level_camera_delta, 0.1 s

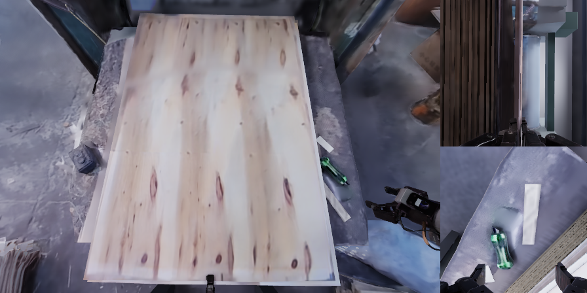R 540 679 68, -23 88 41, -87 0 -49, 87. L -21 747 -189, 1 2 100, 0 -100 2, 6. Camera 866, 1 94 34, 100 -1 0

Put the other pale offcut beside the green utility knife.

R500500500500500500501 L499515501502500500494
